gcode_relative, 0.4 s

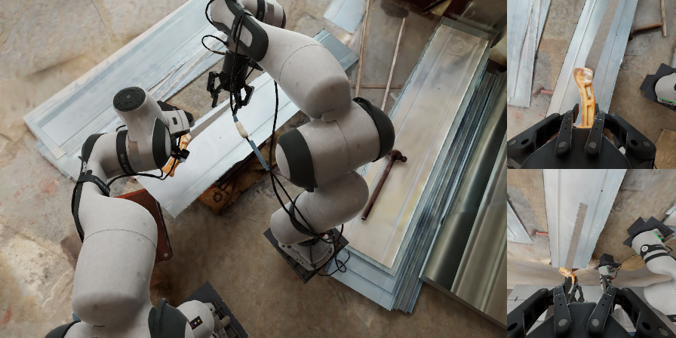R 415 -257 511, -30 63 -72, -91 -42 0, 68. L 416 -53 443, 0 -4 -100, -91 -42 2, 40. Camera -17 -17 1343, 25 -21 -94, -64 -77 0

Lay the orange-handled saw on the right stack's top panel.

T1 G91 G1 X32.5 Y96.5 Z-6.0 A0.5 B0.1 C0.7 S68.4
T2 G91 G1 X-0.4 Y-1.4 Z-0.7 A0.3 B0.0 C-0.1 S0.1
